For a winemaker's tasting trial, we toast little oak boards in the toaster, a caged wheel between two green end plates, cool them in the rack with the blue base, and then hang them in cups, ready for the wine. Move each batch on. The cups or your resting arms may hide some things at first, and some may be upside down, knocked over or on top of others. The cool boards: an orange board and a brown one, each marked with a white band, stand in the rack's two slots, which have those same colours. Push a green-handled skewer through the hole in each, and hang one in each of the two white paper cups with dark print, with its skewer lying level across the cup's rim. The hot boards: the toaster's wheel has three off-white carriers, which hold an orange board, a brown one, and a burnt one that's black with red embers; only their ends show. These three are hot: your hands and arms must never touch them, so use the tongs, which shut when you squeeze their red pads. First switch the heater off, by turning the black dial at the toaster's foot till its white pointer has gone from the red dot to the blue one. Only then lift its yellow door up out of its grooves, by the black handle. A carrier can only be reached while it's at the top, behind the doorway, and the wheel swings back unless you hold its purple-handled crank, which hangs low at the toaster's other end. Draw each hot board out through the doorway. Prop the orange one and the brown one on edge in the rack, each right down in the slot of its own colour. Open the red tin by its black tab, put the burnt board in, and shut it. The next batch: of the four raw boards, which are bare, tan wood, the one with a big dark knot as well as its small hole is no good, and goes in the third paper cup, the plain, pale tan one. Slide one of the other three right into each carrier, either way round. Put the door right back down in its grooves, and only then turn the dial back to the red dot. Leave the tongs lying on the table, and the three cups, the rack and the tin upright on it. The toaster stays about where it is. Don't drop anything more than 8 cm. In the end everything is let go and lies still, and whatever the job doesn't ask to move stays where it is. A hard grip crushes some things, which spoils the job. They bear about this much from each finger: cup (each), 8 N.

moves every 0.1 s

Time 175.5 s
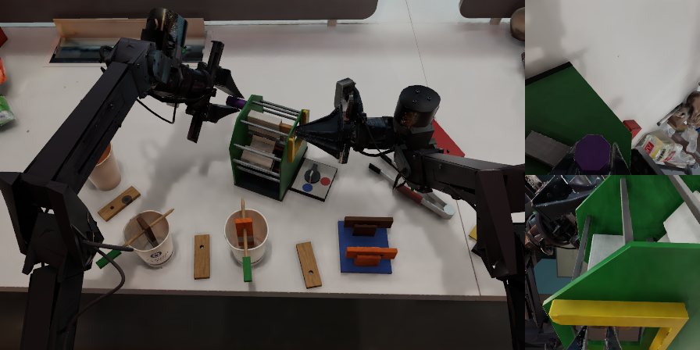C555 R511648373400500507500600500010 L485649393560572535532439572018

R494506505
R497505504
R498505504
R498505504
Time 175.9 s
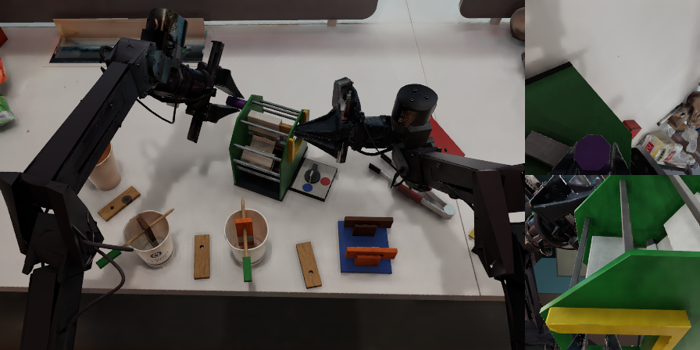C555 R510648373400500506500600500010 L485649393560572535532439572018

R498505504
R498505504
R498505504
R498504503
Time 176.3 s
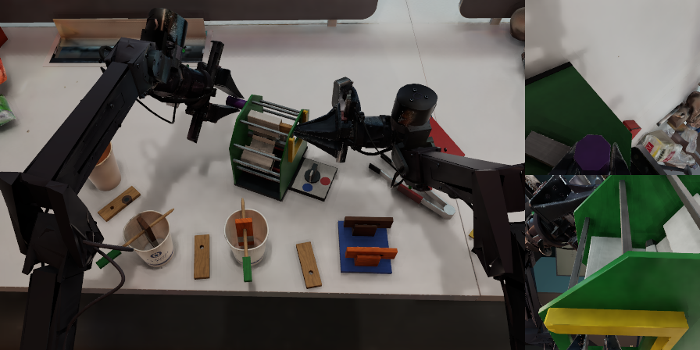C555 R510648373400500506500600501009 L485649393560572535532439572018

R498504503
R498503503
R498503503
R498503502
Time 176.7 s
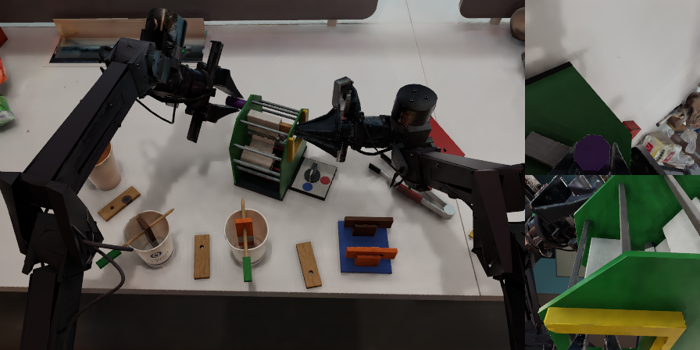C555 R510648374400500507500600501009 L485650393560572535531439573018

R498503501
R499502500
R499502500
R499502500
R499502500
R499502500
R499502500
R499502500
R499502500
R499502500
R506503497
R513504494
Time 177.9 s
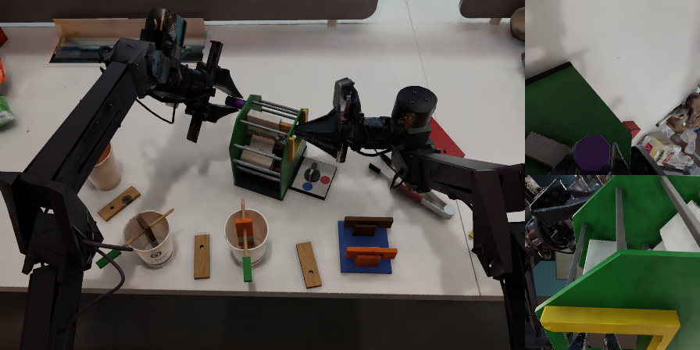C555 R511650374400500509500600500009 L485650393560572535531439573018

R523502486500501498500
R532491477506499496500
R525479475512501491507
R513474474516503488507
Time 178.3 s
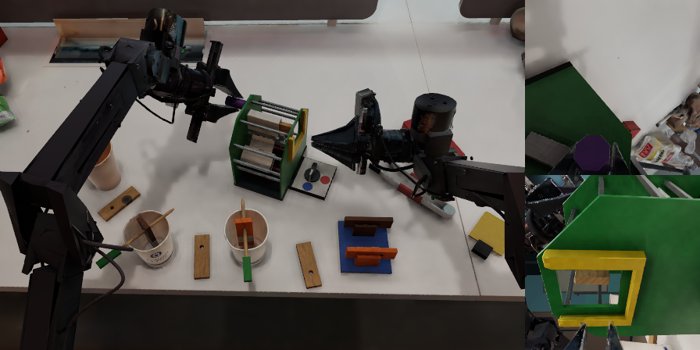C555 R518650368402509518510599502014 L485650393560572535531439573018

R504477473516503486507
R502480473515503486500
R504482473514505487505
R504482473514505488500
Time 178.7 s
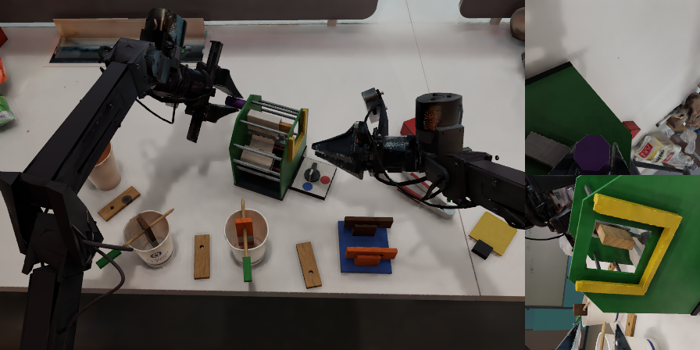C555 R518645360408527530532593515021 L485650393560572535531439573018

R502483472515505488505
R502485471515505488500
R501487469514505488500
R501489469514505488500
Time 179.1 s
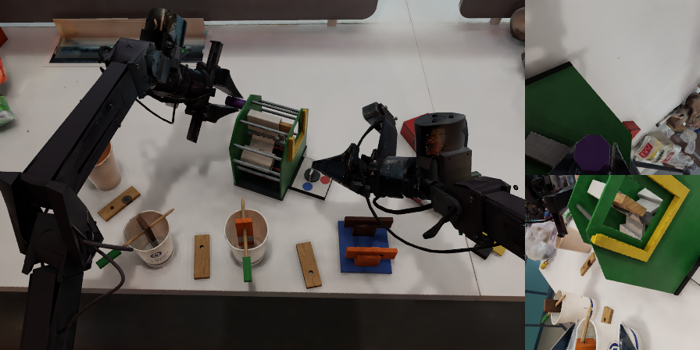C555 R518644351418538542551583524024 L485650393560572535531439573018

R501490469514505488505
R501491470514506489505
R500492470514506489505
R499492471514506489500
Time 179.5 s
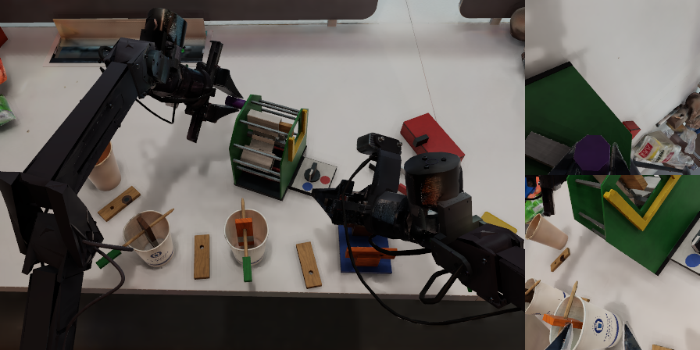C555 R518644337434547558571564530030 L485650393560572535531439573018

R499494472514506489500
R500497474514506489500
R500501475514507489505
R499502476514507489505
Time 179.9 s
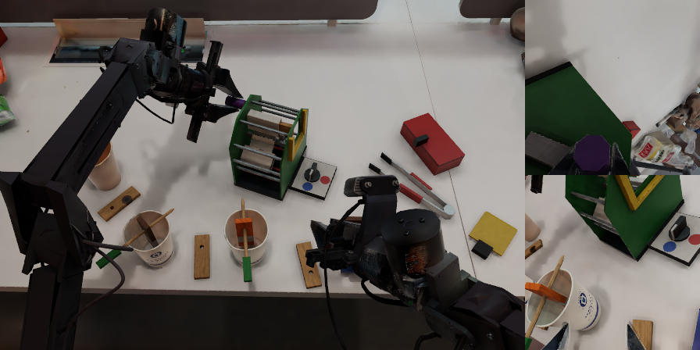C555 R518647326451549572586542530034 L485650393560572535531439573018

R498507478513507489506
R499511479513507490500
R499518482513507491506
R498522484512507492500
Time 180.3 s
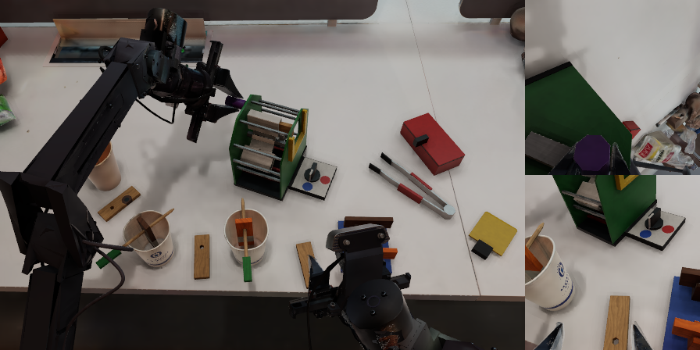C555 R518656317468545583595519526041 L485650393560572535531439573018

R497515490509504496500
R496511493507503498500
R495511495506503499500
R495514494505502499500
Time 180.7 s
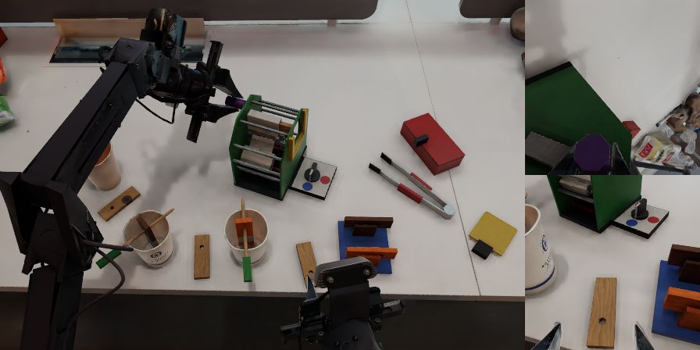C555 R519663313479540589598506521042 L485650393560572535531439573018

R495510496504501500500
R495506497503500501500
R495503498502500503500
R496504499501499503500
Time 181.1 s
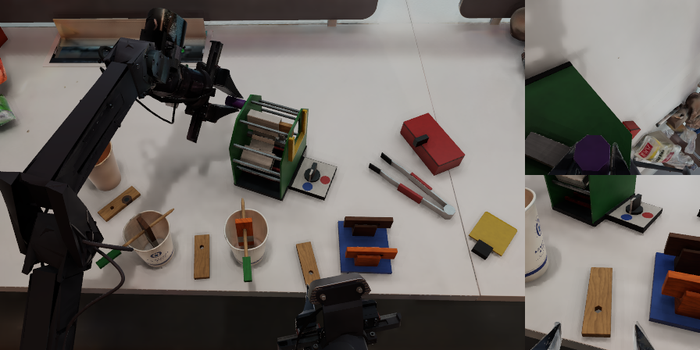C555 R519667312483537592598501518042 L485650393560572535531439573018

R495504499501499503500
R495504498501499502500
R495504498501499502500
R495505499501499502500
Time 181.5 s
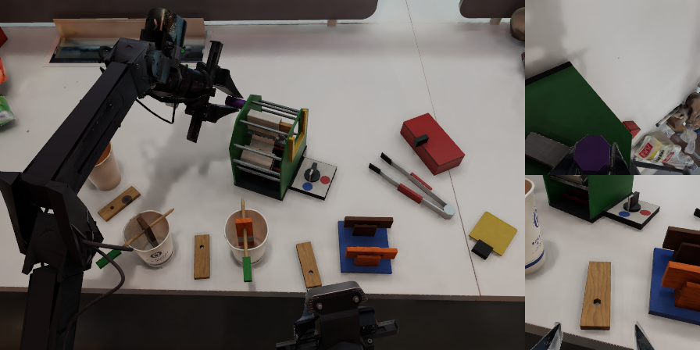C555 R518669311485534593599498516042 L485650393560572535531439573018

R495504500
R495500500499498504500
R495498501499498504500
R496499501499498504500
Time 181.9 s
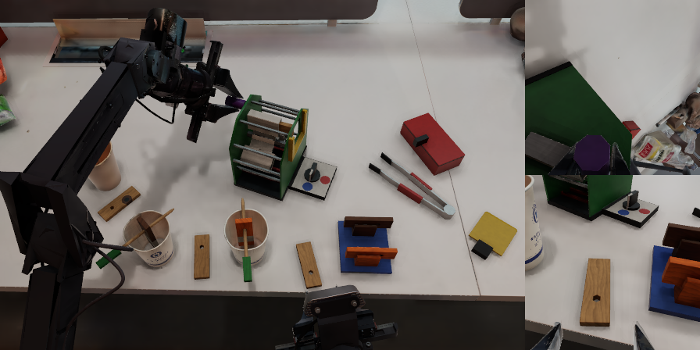C555 R518670310486534593599497516042 L485650393560572535531439573018

R496499501499498504500
R495499501498498504500
R495500501498498503500
R497500500499498502500
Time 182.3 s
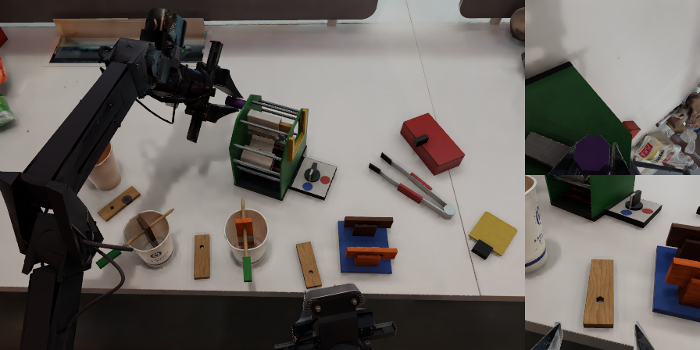C555 R518670310484534593599499517042 L485650393560572535531439573018

R498500500
hold
hold
hold
R499503505
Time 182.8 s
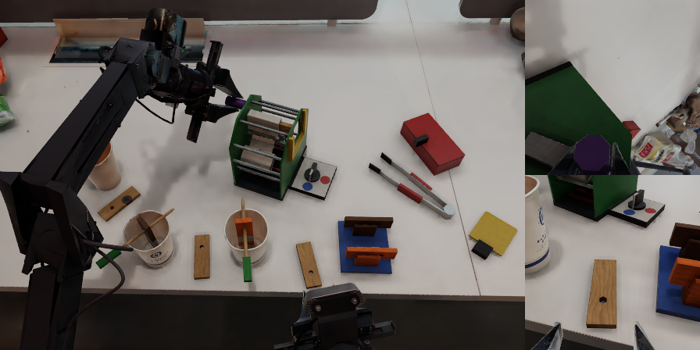C555 R517670311483534593598500518042 L485650393560572535531439573018

R498505510
R497509515
R495510516
R495509514500500501500
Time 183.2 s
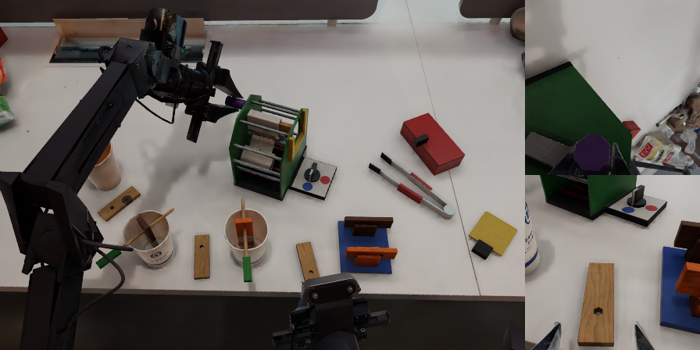C555 R517673316484535592599500517042 L485650393560572535531439573018

R496505508
R498505505
R498506505
R498507505
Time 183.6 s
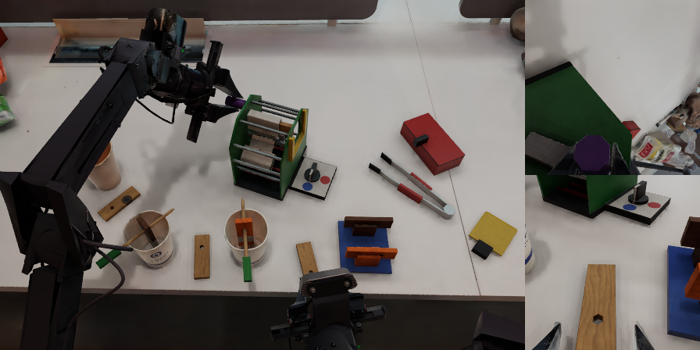C555 R516675318484534592599501517042 L485650393560572535531439573018

R498506504
R498507503
R498507503
R499506502
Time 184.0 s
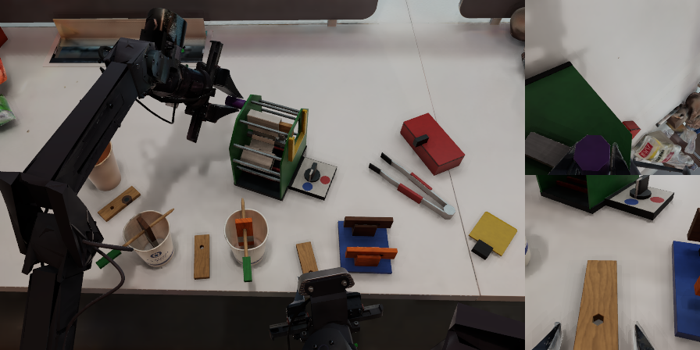C555 R516678319484534592599501517042 L485650393560572535531439573018

R499503501
hold
hold
hold
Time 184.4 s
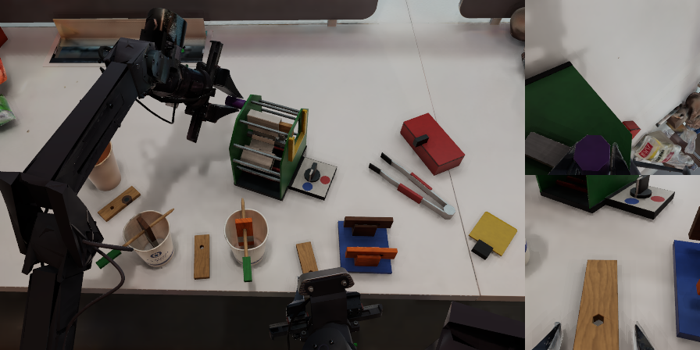C555 R516678320484534593599502517042 L485650393560572535531439573018

R500501500500500499460
R500501500500500500460
R500501500500500500472
R500500500500500500475
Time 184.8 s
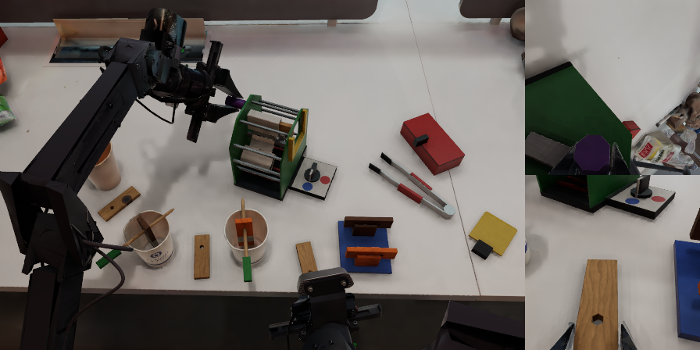C555 R516678320484534593599502517026 L485650393560572535531439573018

R500500500500500499475
R501501500500500499475
hold
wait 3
R500492500 L498498496
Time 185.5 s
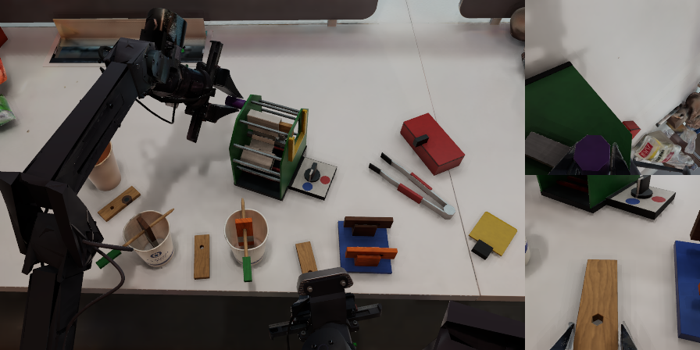C555 R516678320484534593599501517026 L485649393560572535531439573018

R501483500 L495496491
R502472506497497505490 L494496488
R504468511494495509490 L495498490
R503478508494495507490 L498500494
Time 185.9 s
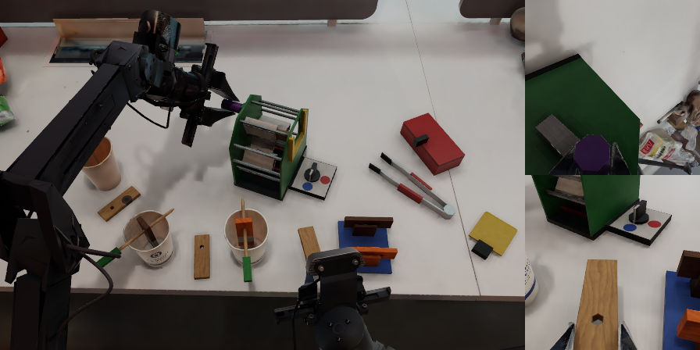C555 R517668323479536591598508520026 L483648390560572535531439573018

R502484509491493509490 L496501490
R503482514489491513490 L494502484
R504474519488491516490 L492505481
R502474517487490517490 L493508482
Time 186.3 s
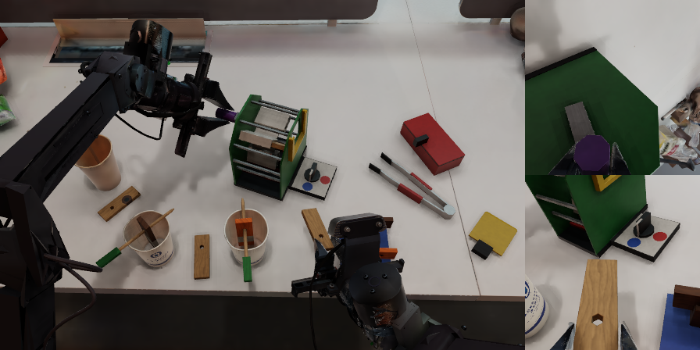C555 R520660329465542584593526526026 L481648383560572534531439573018

R502475516487489517490 L493512484
R502475515487489517490 L494514486
R501475515487488517490 L495517490
R502475515487488517490 L496518493
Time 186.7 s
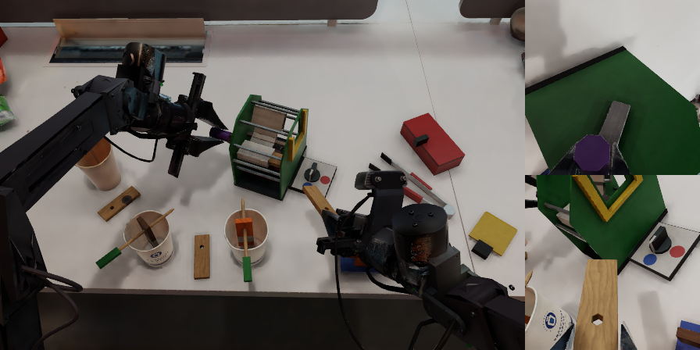C555 R523651336446545572581549530026 L478654377560573533531440574018

R502479515487489517490 L498514497
R502483515487489517490 L499509501
R502488515487489517490 L499507502503500500490
R502489515487489517490 L499509502
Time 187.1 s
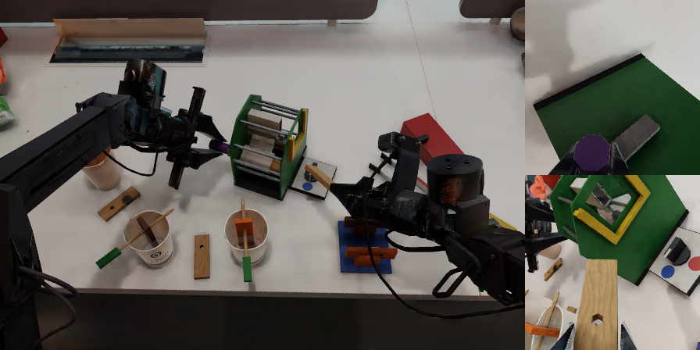C555 R525646344430542558566570529026 L477660376560573533531440574018

R502491515487488517490 L500506503
R503492515487488518490 L500501503
R503495515488489518490 L500499503
R503496514488489518490 L500500503
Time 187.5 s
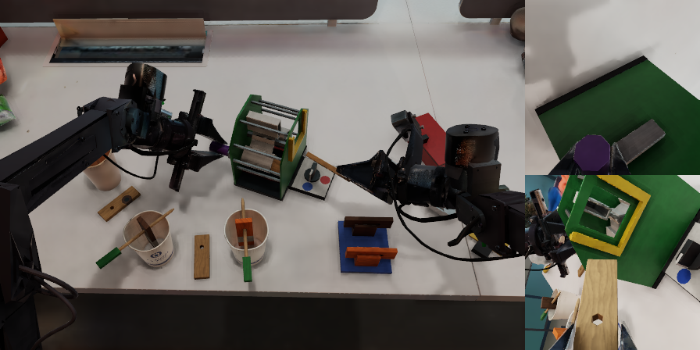C555 R527646350418535545548585523026 L477660375560572533531440574018

R503497515489489518490 L500500502
R504498516489489518490 L500499502
R504499516489489517490 L499499503
R505498516489488517490 L499499503
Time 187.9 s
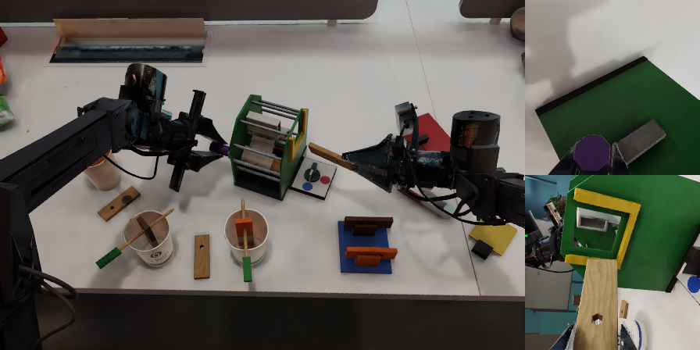C555 R530649358406519529524596512026 L477661375560572533531440574018

R505498515489488517490 L500499502
R505499515489489518490 L500499502
R496497514491489514490 L499499502
R488494513495490510490 L499499502
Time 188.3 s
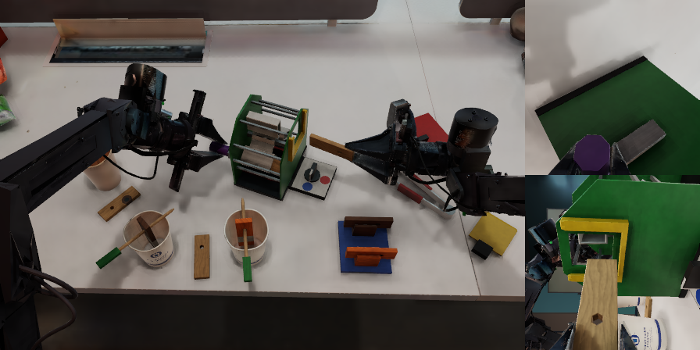C555 R531651365401503517503600500026 L477661376561572533532440573018

R489491508498493506490
R488493503499495503490
R489494503500497501490
R488495504500497500490
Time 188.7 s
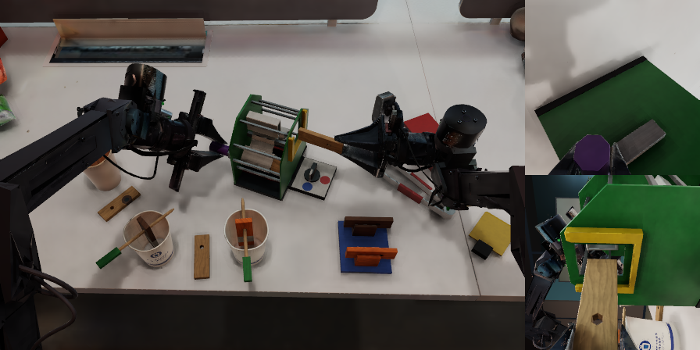C555 R527650367401499511499600499026 L477661376561572534532440573018

R490497503
R492498503
R493498504501499500490
R492497504
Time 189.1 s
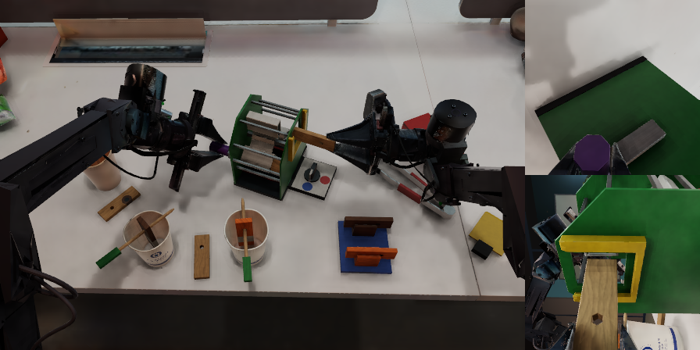C555 R524650368400500509499600499026 L477661376561572534532439573018

R492497504501498500490
R493497503
R496498501
R498498500
